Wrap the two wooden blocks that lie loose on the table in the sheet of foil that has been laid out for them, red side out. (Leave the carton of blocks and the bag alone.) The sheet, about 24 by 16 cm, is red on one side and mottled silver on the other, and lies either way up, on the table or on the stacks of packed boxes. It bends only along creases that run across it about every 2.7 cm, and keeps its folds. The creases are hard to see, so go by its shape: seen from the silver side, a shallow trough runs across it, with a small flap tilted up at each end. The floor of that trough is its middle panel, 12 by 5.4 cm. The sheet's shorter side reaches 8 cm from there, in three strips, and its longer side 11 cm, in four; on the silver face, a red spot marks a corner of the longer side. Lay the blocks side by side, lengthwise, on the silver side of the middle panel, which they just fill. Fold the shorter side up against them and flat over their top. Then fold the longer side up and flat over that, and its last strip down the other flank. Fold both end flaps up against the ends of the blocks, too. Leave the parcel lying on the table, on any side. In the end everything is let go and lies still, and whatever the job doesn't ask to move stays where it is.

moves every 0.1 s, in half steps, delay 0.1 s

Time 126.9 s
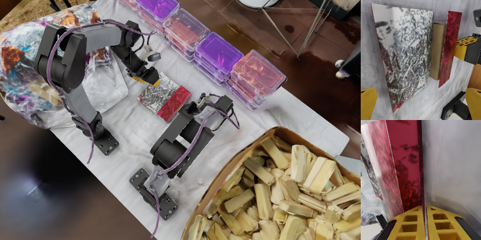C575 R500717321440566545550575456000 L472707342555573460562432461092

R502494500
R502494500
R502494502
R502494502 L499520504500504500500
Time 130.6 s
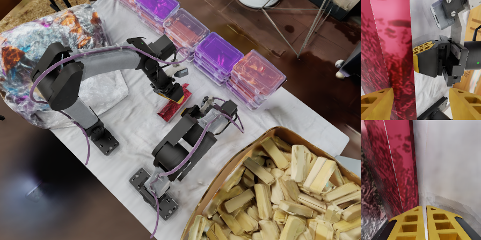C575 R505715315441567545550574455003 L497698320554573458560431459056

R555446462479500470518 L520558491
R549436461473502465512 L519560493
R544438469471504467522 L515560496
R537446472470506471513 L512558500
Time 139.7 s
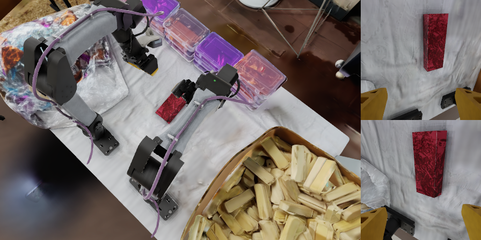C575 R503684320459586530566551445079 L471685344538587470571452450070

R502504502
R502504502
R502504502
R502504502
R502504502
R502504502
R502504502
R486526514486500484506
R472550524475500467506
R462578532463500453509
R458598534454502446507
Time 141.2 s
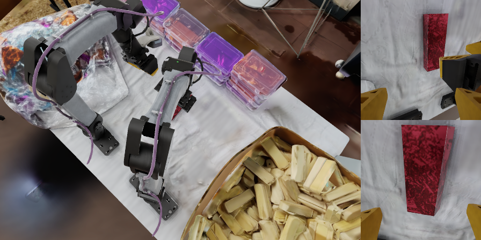C575 R491701327488599505580512442090 L471685344538587470571452450070

R506604501493512483500
R504588503496510489500
R499558504499506492500
R496540501499504494500
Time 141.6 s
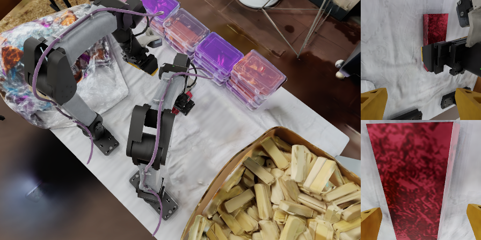C575 R492715328495600501579504438090 L471685344538587470571452450070

R495530495497502495500
R493528491495502495500
R492528487492502497485
R492526487492502497485
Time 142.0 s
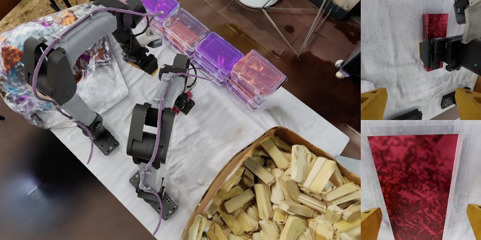C575 R492717329497600503578504438087 L471685344538587470571452450070

R493518491494502499485
R496510497498502498493
R498504502500500500491
R498504500498500500494
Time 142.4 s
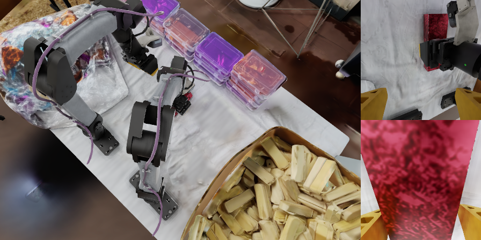C575 R491719328498600500578502437069 L471685344538587470571452450070

R500504500498500500493
hold
R500502498498500500495
hold
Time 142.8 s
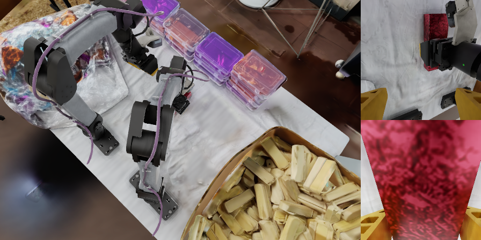C575 R491720329498600501578502437061 L471685344538587470571452450070

hold
hold
hold
hold
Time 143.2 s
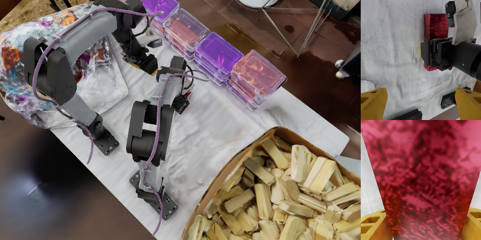C575 R491720329498600500578502437060 L471685344538587470571452450070

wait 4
R500498500500500500518
R500498500500500500518
R500496500500500500511
R498496502
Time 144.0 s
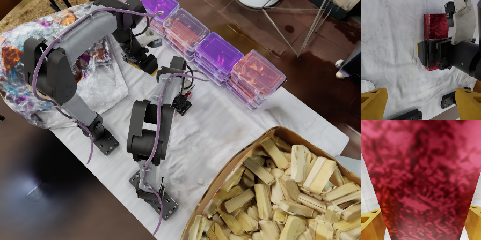C575 R491720328499600499578500437077 L471685344538587470571452450070

R498496502
R497496504
R497496504
R497496504
R497490504502500502506
R499482504502500502506
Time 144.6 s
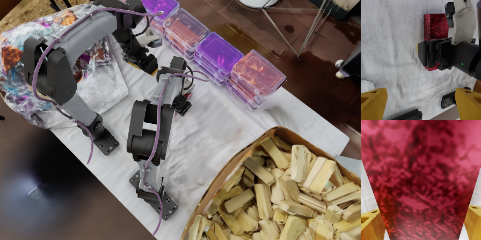C575 R491720328499600499578500437078 L471685344538587470571452450070

R499468504
R499456506
R499438506
R499424504
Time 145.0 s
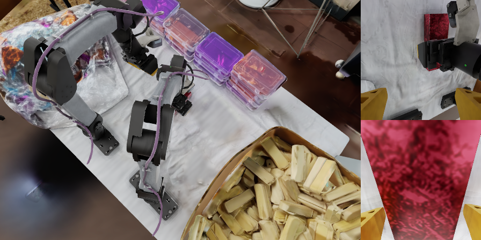C575 R491718328499600497578499437082 L471685344538587470571452450070

R502402500508500503500
R507384495510500504500
R514374486523500520500
R520376479534500538500
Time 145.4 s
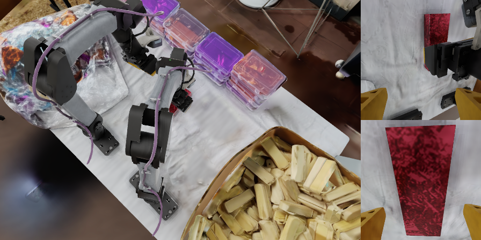C575 R492708329498600498578500437082 L471685344538587470571452450070

R528384468542500552500
R525390470547496558500
R512404476547490556500
R503412482548486555500
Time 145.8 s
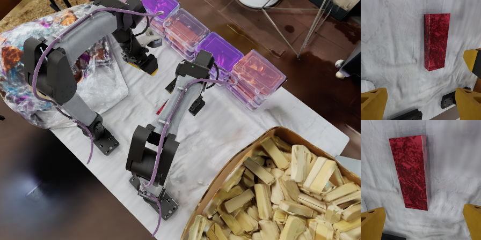C575 R501692323479597514571525434082 L471685344538587470571452450070

R491428494540486539500
R483442505533486524500
R478454511526488512500
R480458511523490508500
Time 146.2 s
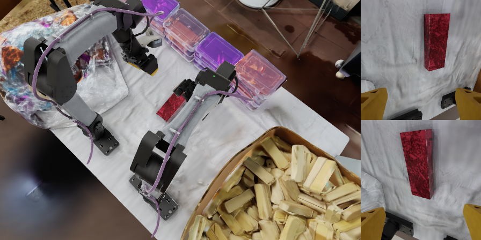C575 R504687320462590523565543438082 L471685344538587470571452450070

R486460512519494505500
R488462510520494503500
R490466509516496503500
R495476507512498500500
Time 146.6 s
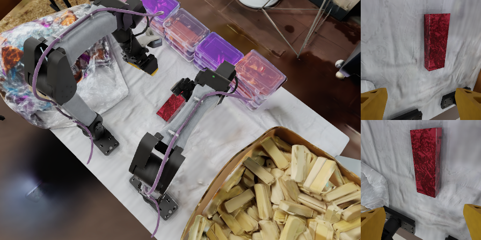C575 R502683320460587528566549443082 L471685344538587470571452450070

R497490506
hold
R502504502
R504504501
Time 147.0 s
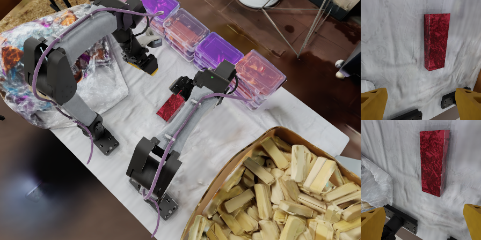C575 R501681321459586530566551445082 L471685344538587470571452450070

R504504501
R504504501
R502504500
R502504500
R502504500
R502504500
R502504500
R502504500
R502504500
R500504498
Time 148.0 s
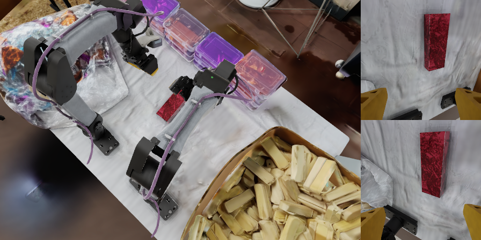C575 R501681321459586531567551446082 L471685344538587470571451450070

R500504498
R500504498
R500504498
R500504498
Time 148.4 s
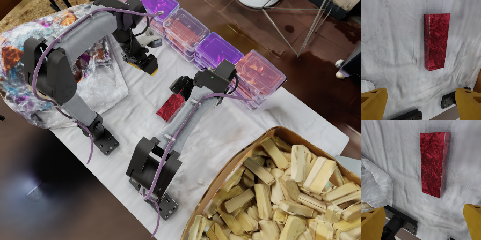C575 R501681321459586531567551446082 L471685344538587470571451450070

R500504498
R500504498
R500504498
R500504498
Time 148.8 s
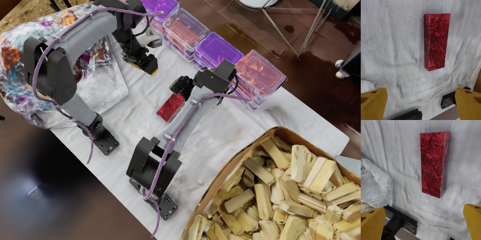C575 R501681321459586531567551446082 L471685344538587470571451450070

R500504498
R500504498
R500504498
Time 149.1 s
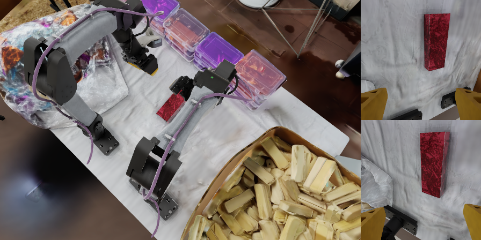C575 R501681321459586531567551446082 L471685344538587470571451450070

done
